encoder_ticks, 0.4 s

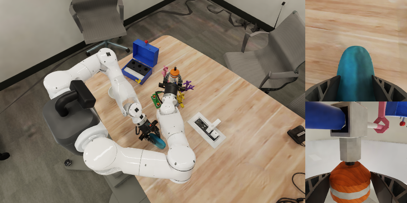R joints 1 -44 -25 -106 -98 24 20, 549 11 328, 76 65 1, -65 76 0, 53. L joints 11 -70 27 -112 -85 17 21, 278 -175 89, 15 -70 -69, -98 -22 2, 39. Camera 44 -447 1146, 31 41 -86, 79 -61 0
2054,1551,1764,842,931,2321,2280,53,2168,1250,2360,778,1086,2242,2287,39

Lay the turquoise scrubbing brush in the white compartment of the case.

2050,1548,1762,845,928,2325,2282,76,2168,1250,2360,778,1086,2242,2287,32
